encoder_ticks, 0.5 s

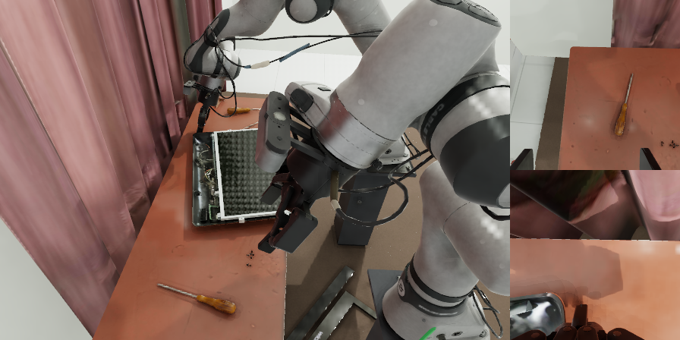R joints 10 39 -25 -113 71 140 -69, 621 -401 28, 28 34 -90, 5 -94 -34, 0. L joints 9 -64 4 -163 -1 128 12, 351 368 413, 49 2 -87, 0 -100 -3, 89. Camera 349 691 811, 4 -74 -67, -100 -5 0
2157,2494,1768,767,2851,3644,1266,0,2150,1323,2088,198,2031,3505,2183,89

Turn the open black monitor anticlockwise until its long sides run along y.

2179,2493,1812,767,2901,3677,1238,0,2150,1323,2088,198,2031,3505,2183,89
